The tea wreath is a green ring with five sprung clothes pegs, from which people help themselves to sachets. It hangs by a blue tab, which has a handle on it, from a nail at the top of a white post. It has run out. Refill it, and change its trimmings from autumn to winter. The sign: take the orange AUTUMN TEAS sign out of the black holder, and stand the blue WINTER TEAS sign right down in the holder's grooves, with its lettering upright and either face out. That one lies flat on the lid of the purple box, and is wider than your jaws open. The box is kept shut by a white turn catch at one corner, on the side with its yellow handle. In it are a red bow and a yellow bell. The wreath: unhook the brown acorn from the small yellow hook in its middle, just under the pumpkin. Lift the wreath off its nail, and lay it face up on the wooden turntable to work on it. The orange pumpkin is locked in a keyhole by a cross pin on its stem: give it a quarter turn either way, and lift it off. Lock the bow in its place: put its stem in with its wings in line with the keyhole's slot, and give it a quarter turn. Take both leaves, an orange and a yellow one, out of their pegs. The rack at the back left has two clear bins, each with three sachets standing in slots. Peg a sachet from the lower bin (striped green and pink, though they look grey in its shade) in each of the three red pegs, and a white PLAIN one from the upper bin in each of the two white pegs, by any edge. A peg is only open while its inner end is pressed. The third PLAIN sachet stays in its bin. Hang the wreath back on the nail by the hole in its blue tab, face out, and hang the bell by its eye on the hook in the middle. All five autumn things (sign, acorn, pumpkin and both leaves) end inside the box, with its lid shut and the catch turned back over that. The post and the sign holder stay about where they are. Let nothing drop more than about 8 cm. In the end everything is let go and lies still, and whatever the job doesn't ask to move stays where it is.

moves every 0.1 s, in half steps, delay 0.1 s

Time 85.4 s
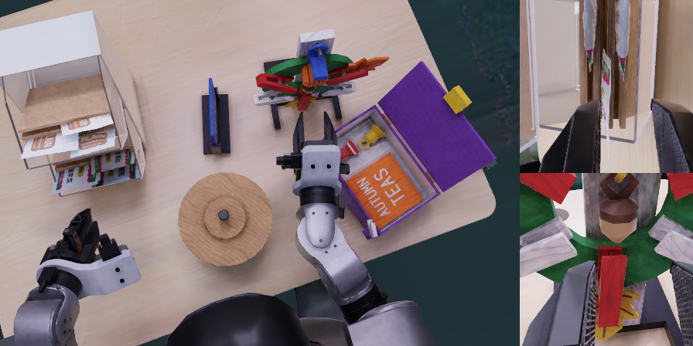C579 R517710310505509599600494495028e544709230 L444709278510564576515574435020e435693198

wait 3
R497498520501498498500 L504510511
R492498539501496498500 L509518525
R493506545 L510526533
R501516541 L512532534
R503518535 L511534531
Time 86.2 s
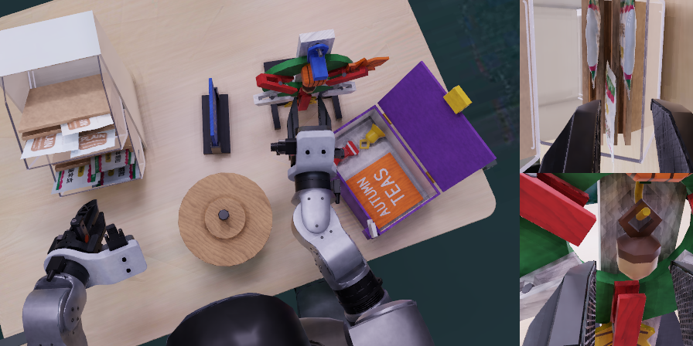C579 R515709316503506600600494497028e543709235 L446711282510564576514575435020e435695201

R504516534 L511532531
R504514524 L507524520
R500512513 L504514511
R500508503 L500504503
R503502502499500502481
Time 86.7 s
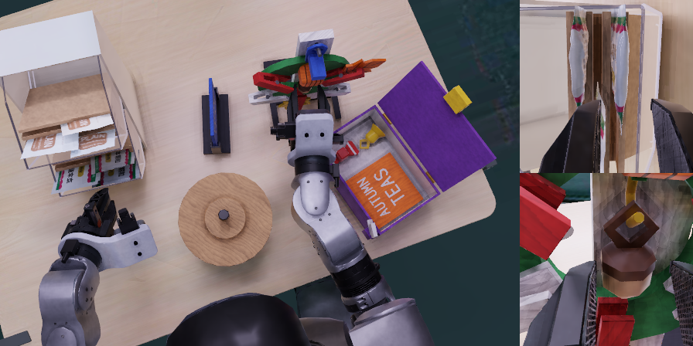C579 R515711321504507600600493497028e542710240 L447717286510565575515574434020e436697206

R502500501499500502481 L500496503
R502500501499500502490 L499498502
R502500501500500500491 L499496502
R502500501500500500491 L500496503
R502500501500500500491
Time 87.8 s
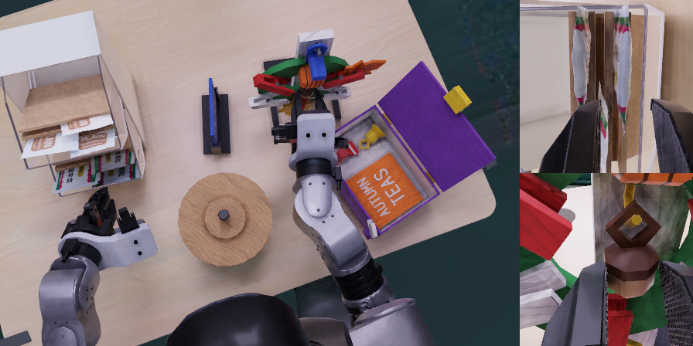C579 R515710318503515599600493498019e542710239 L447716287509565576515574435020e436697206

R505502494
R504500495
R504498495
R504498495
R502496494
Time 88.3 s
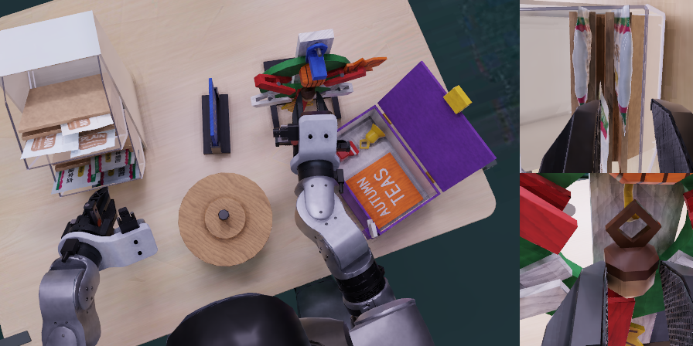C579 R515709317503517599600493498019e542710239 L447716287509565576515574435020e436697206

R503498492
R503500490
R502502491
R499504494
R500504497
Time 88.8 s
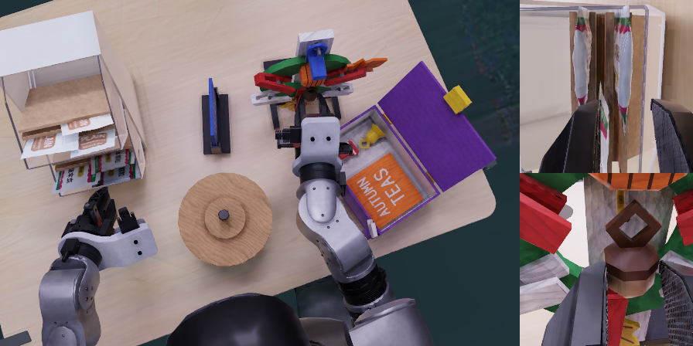C579 R516708316503517599600493498019e542710238 L447716287509565576515574435020e436697206

R501504498
R501504498
R500504497
R500504497
R500504497
R501504498
R501504498
R500504497
R500504497
R500504497
R500504497
R500504497
R500506497
R501506498
R501504498
R500504497
R500504497
R500504497
R501504498
R501506498
R500506497
R500504497
R503504480 L503510510500502500493
R505504461 L507520520500502500493
R510502447498498499490 L508528526500502500494
R513498447500496500490 L506528525
R533500450498484499490 L504526521
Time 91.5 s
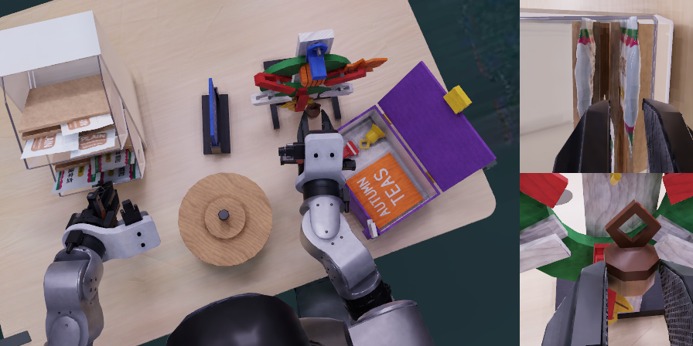C579 R518709309503519598600493498019e545708232 L448719290510564576514575436012e437698209

R549502452496474499490 L504522518
R551500461496472502490 L502518514
R554500463495472504490 L502516514
R559502462493470502490 L503516515
R556500467494476501490 L503514512
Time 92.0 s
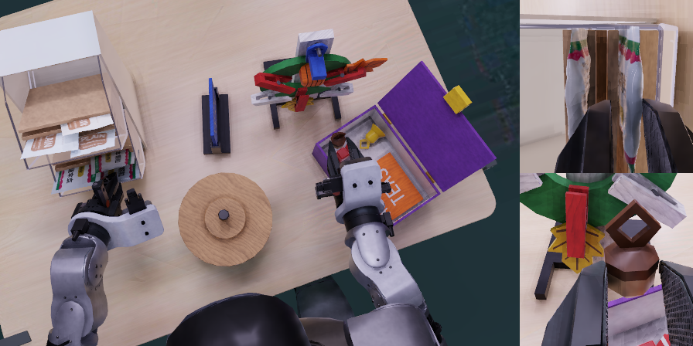C579 R528711299485524596598492517019e558700220 L449722294510564576514575435011e438699212

R556500470490478500490 L502508507
R557506468485478496490e551434476 L502504501
R559510470476480489490e559428492 L502502501500500500489
R554508476471484488490 L502500501500500500489
R545506484467490484490
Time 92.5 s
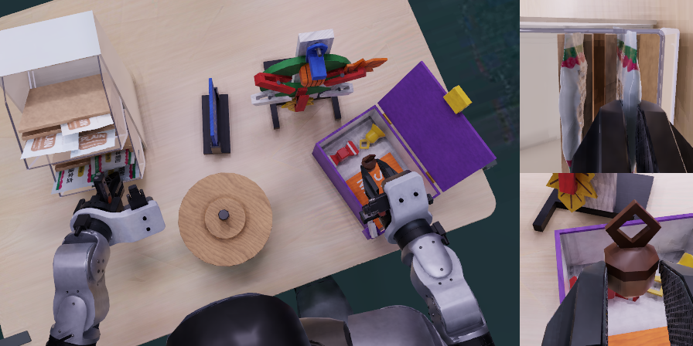C579 R539712291468535588593492537019e570687214 L449724295510564576514575435003e438700213

R542512485460494479490
R540512488459496478490
R538510487458498475490
R541510486458500475490
R543510487458500475490
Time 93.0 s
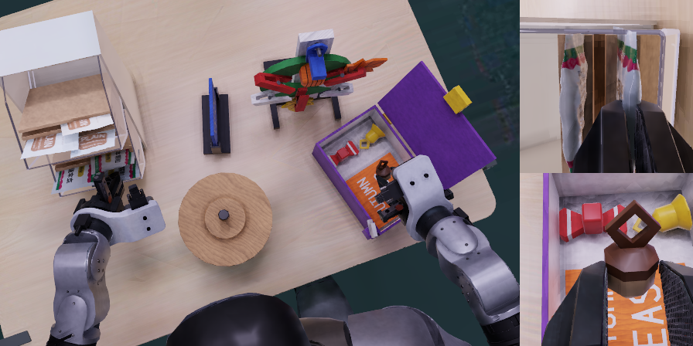C579 R545713288468562571587490547019e579676223 L449724295510564576514575435002e438700213

R541508489461500478490
R540506491461500478490
R539504492461500478490
R539502492461498478490
R535512494466500482490
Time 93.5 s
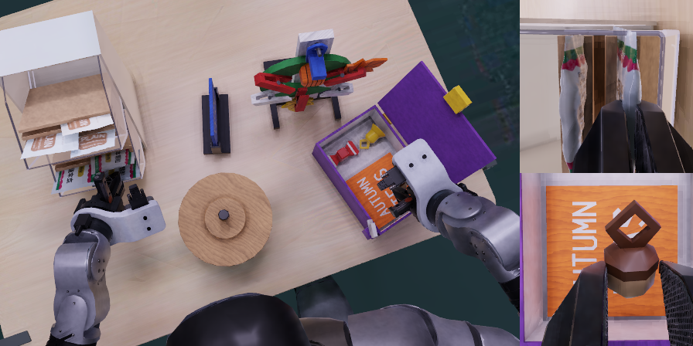C579 R551715284479586547582490556019e583666236 L449724295510564576514575435002e438700213

R530522498472502484490
R520538500483504492490
R513542503492504497490
R510538507
R510530510
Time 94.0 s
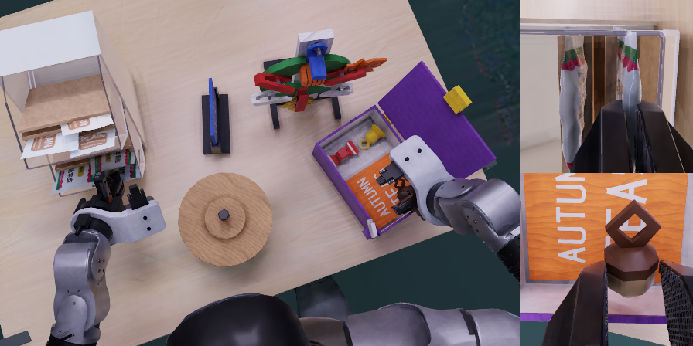C579 R554721283485594532581493558019e582661244 L449724295510564576514575435002e438700213

R510522510
R511516511
R511512511
R511510511
R510508513
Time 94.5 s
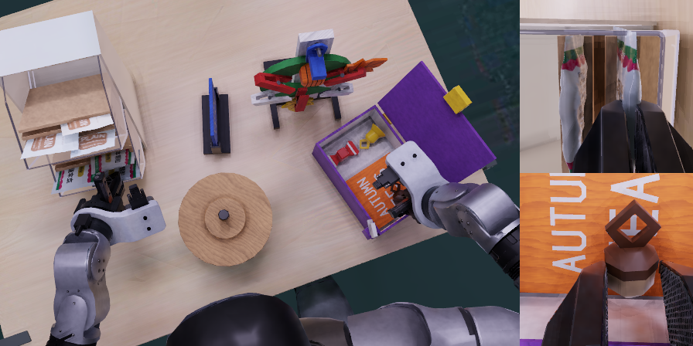C579 R554727282484594531581494559019e582663245 L449724295510564576514575435002e438700213

R510508513
R513508513502504497490
R513504513502504497490
R513500513504504498490
R510496513
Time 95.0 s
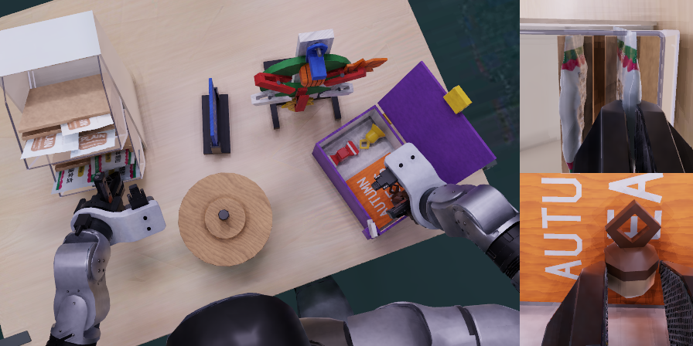C579 R554729282484594531581494558019e582664245 L449724295510564576514575435002e438700213

R510494513504504498490
R510496513504504498490
R510496513504504498490
R510496513504504498490
R510496513504504498490
R510496513504504498490
R510492513504504498514 L504488485
R510488513504504498500 L508474470
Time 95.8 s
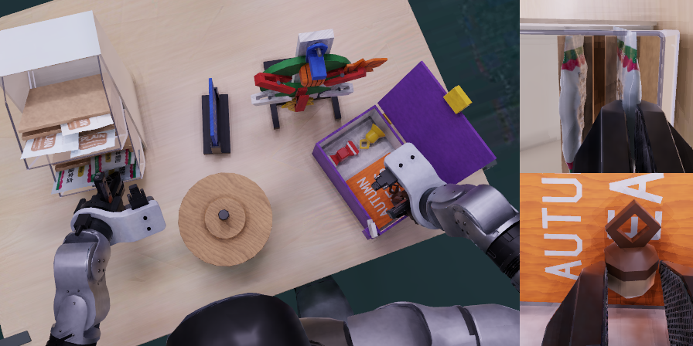C579 R554729282484594531581494559020e582664245 L449723295510564576514575435002e438700213

R511488511504504498506 L508464461
R509490512 L506460459
R509462512 L487460452
R510434510 L469460446
R506428512 L464466455
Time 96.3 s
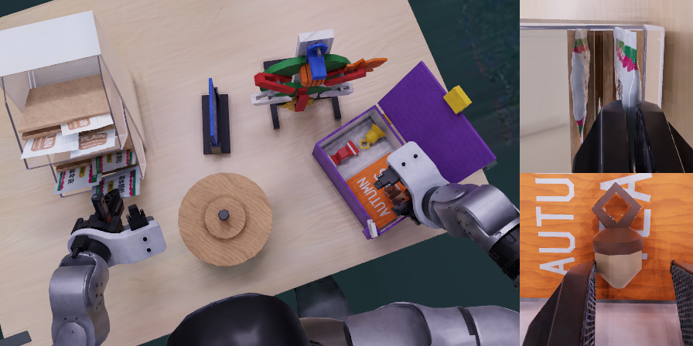C579 R555727282485594532581493558028e582663244 L449717286510565575514574434002e437698206

R497422523510502503500 L471470455509502502499
R494424524514504505500 L472474451515504504499
R488440529525506510500 L486488449527510508499
R483458535535508514500 L503494460541514512499
R478472539541508519500 L517504462546518513499
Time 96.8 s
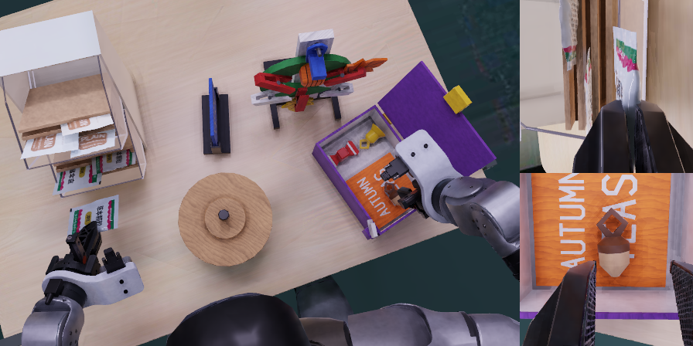C579 R553714284482590539582492556028e582662240 L444714275511558581512580441002e439692191

R477472546544508519500 L518510461546518515499
R477474546545508517500 L519512459542520515499
R478476541543508516500 L521514456537522511499
R479476540543508516500 L523512454531526506499
R481476538543508516500 L522510451526528502499
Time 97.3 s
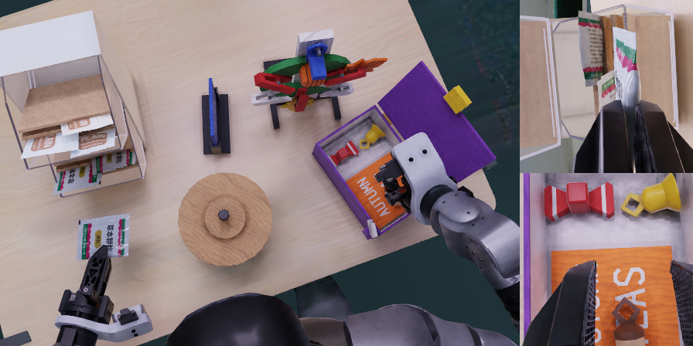C579 R546712291471571565587490549028e582672232 L448714268518530594497595470002e448689179

R480476535543508516500 L523504450521530499499
R480476530542510515500 L522500449515534497499
R479476527542510515500 L522494449510538493499
R478474526542510515500 L520490447506540489499
R477474523540512513500 L519486446501542488499
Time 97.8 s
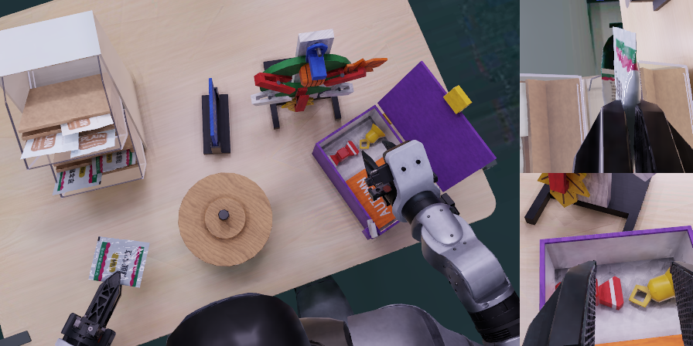C579 R539709297468543584591490540028e577683225 L454713260542516589492599487002e445685178

R475472519540512513500 L518482448501542488499
R475472516540512513504 L516480449499542489499
R473472515541514512500 L516480449499542489499
R475474513539514512500 L516480449499544489499
R473472509539514512500 L516480449499544489499
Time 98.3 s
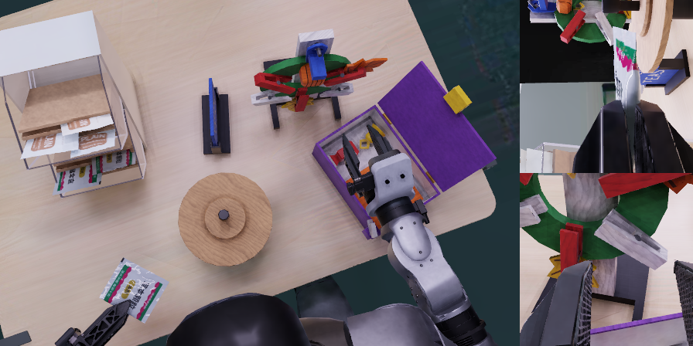C579 R531704302473511596596493528032e567694221 L460708249571510570494600492002e438680182

R474472508539514512500 L510490465495528491499
R474472508537516514500 L503498480492510494499
R472472506537516514506 L497502490494500495499
R471472505537516514506 L496500495
R471474505537514514505 L495500496
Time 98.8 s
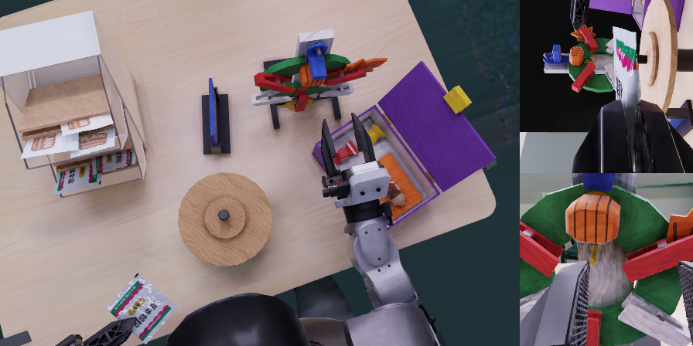C579 R524697306485480597599499515035e556703222 L463706244581507558496600493002e435679185

R472476506534512511500 L495500496
R480486503524510508500 L495500496
R488492506513506503500 L497500498
R493496510507504500500 L497500498
R495494514506502502500 L497500498
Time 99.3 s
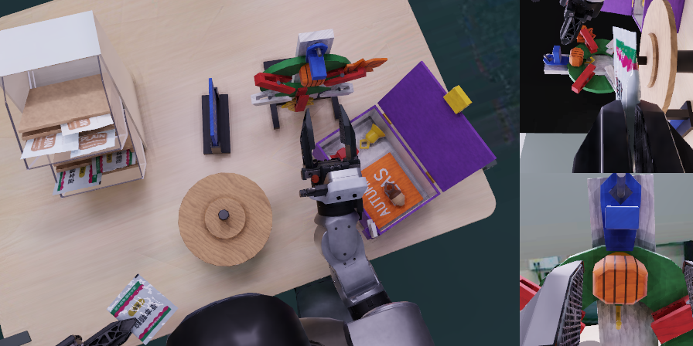C579 R519693308495460591600505508039e547708226 L463706244582507557496600493002e435679185

R497498513 L497500498
R500498513502504501500 L495500496
R499498512502504501500 L496500499
R499500512503504500500 L497500498
R499500512503504500500
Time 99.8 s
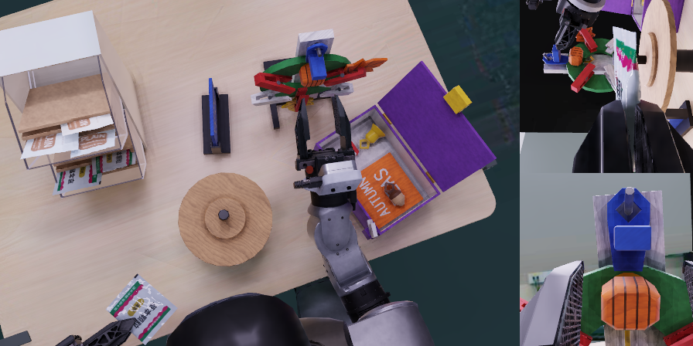C579 R517691311497456590600507507039e545709230 L463706244581507557496600492002e435678185

R501502508
R502502504
R502504501
hold
hold
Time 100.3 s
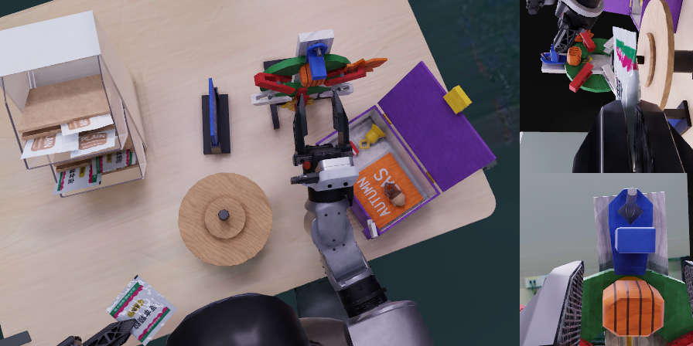C579 R517691312498455589600507506039e544709231 L462707244581508558496600492002e435678185

hold
hold
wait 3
R501496516
R499492527503502500500
R497492533
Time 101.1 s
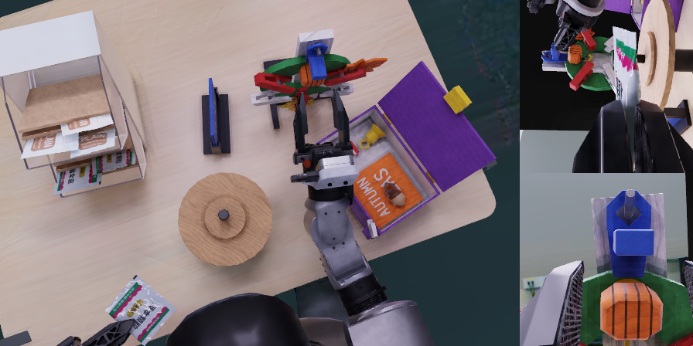C579 R517690313498454589600506505039e543709232 L462707244581507558497600491002e435678185

R500500526
R501500521498500499494
R501498518497500500494
R499496517
R499496514
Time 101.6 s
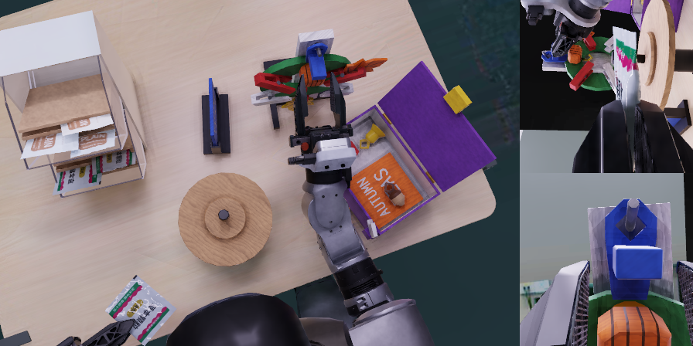C579 R516689318499454589600506504033e542710237 L462707244581507558497600491002e435678185

R499494514
R499496514
R499496514
R500498510
R501498506
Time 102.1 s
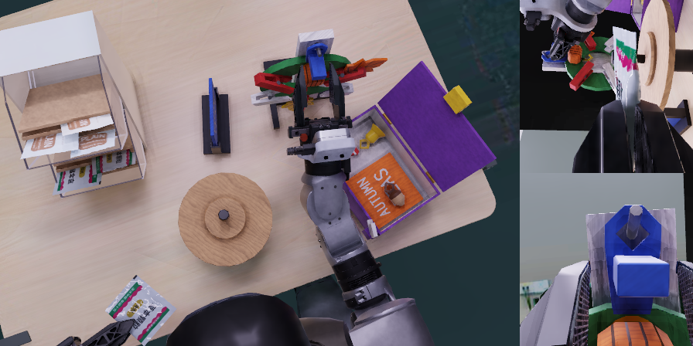C579 R516688321499454589600506504033e542710240 L462707244581507558497600491002e435678185

R500500503500500500474
R499498502500500500474
R499498502500498500486
R497498500500498500490
R497498500500498500490
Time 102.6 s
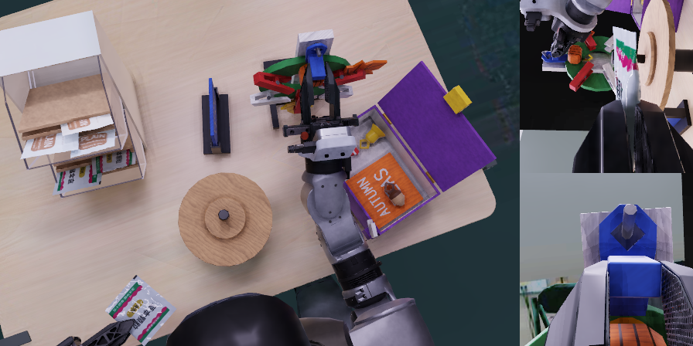C579 R516688321500454589600506504018e542710240 L462707244581507558497600491002e435678185

R497498500500498500490
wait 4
R497494500
R497490500
R499486492
R503484482
R504480475
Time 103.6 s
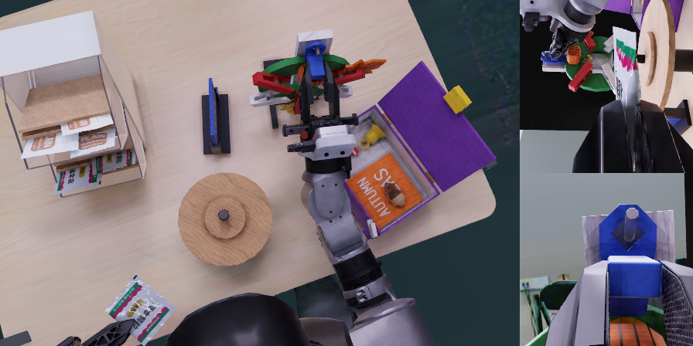C579 R516687321499455589600506504018e542710239 L462707244581507558497600491002e435678185

R505482474
R505476464
R506472456503498500490
R500460457505488491490
R494452465505476486490
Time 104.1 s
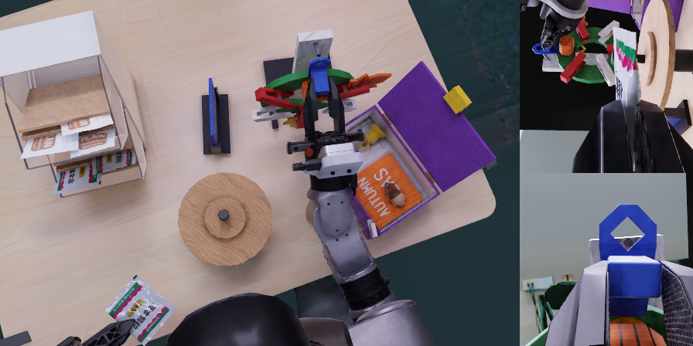C579 R517683314497455589600505506018e545709234 L462707244581507558497600491002e435678185

R489446471505466481490
R491448475502464481490
R491450475501464478490
R493452477501464478490
R490458477500464477490
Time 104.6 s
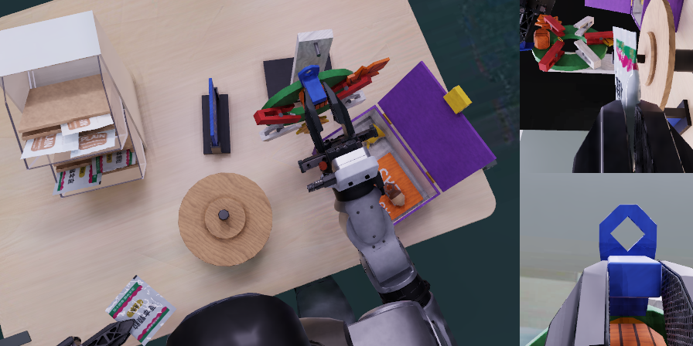C579 R515673307466456583594489532018e557705235 L462707244581507558497600491002e435678185

R490464477497464478490
R487474475494466478490
R487480475494468478490
R482490474493468477490
R481498473490468477490
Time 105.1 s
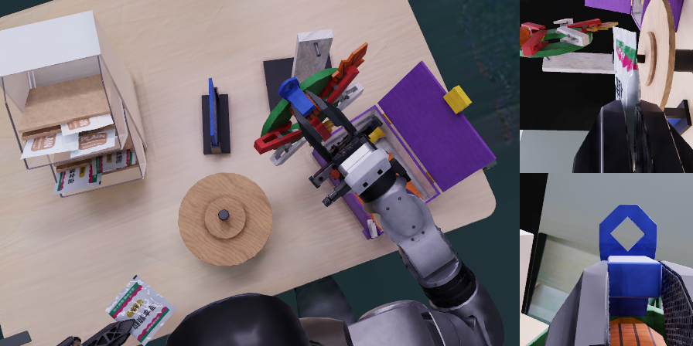C579 R511667301436467570577474558018e568697240 L462707244581507558497600491002e435678185

R476506472488470476490
R475512470487470475490e536446522
R472516471485472473490e533442526
R471518472485472473490
R473520476484474475490
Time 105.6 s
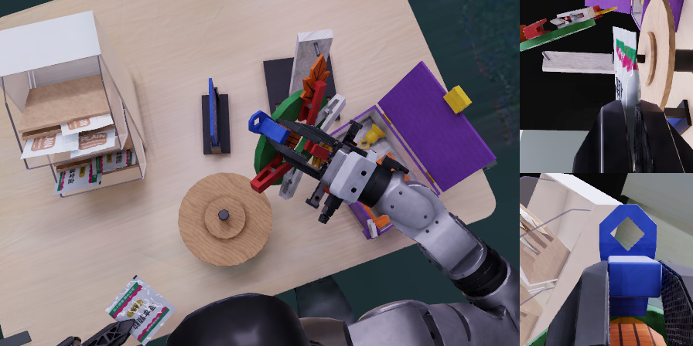C579 R504670292415489551552466579018e575686246 L462707244581507558497600491002e435678185

R473518476486472476490
R471522478484474475490
R471522478482474474490
R471524478482474474490
R471524478481474473490
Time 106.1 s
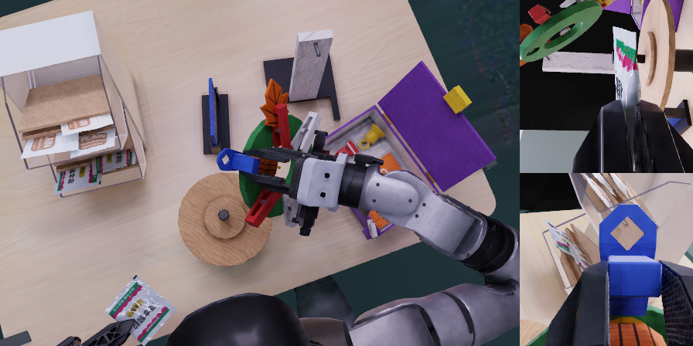C579 R497675284405513528522467592018e576676256 L462707244581507558497600491002e435678185

R470524480481474473490e483438548
R470526480481476473490e475446552
R472530481481478473490
R472532481482478471490
R473536482486478469490
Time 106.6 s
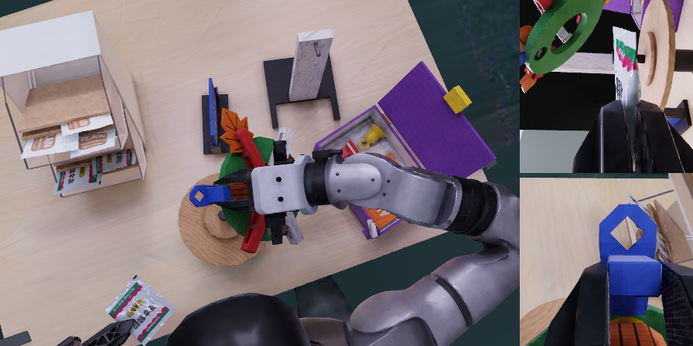C579 R490679276406535501492474596018e570666268 L462706244581507558497600491002e435678185

R474538485490480467490
R475538486494482465490
R475534490500482464490
R475534490504484465490
R473532492507484468490
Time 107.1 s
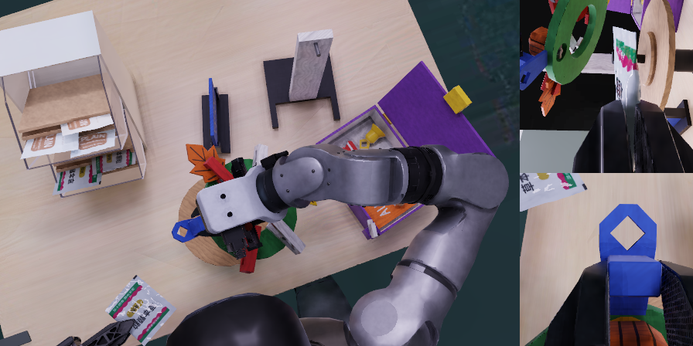C579 R485686269421557479465484592018e556664281 L462706244581507558497600491002e435678185

R473532492510484467490
R472532494514484468490
R479518504510494480490
R481514505511496483490
R480510507509494485490
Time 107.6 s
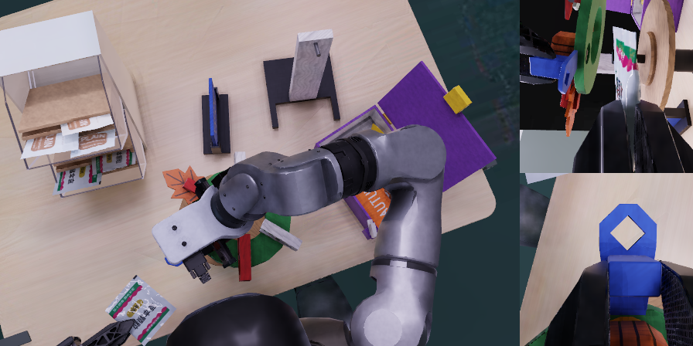C579 R481693264441576472446489584018e539660286 L462706244581507558497600491002e435678185

R473508499511490486490
R480502510508498493490
R481498508506500495490
R480494510508500496490
R476494504508498496490
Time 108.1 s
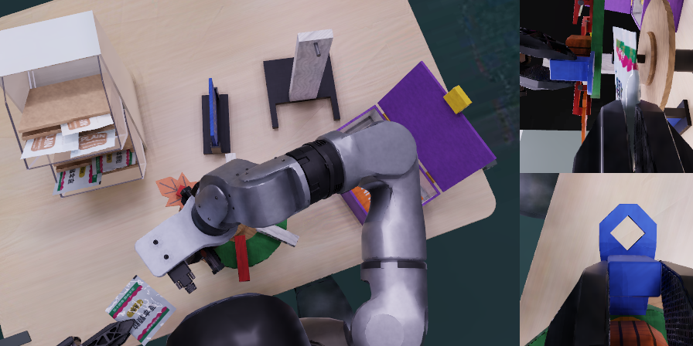C579 R479697262454584472438492578018e531658286 L462706244581507558497600491002e435678185

R478494506507500498490
R480494507506500499490
R480492507506500499490
R478492506506498499490
R478490506
